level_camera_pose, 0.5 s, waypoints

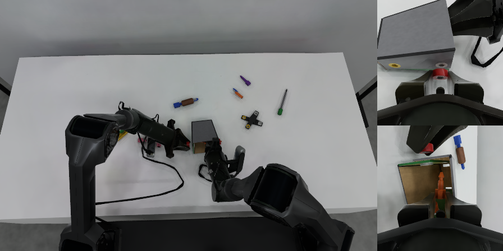R 56 895 296, -15 55 82, 6 -82 56, 14. L -29 921 300, 72 68 -15, 1 -22 -97, 20. Camera 954, -2 93 38, 100 2 0
R514724324485555582506418556014 L493730325572568485501478403020

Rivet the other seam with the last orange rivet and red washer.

R514724324486555582507418556000 L495729325572568486501478402000
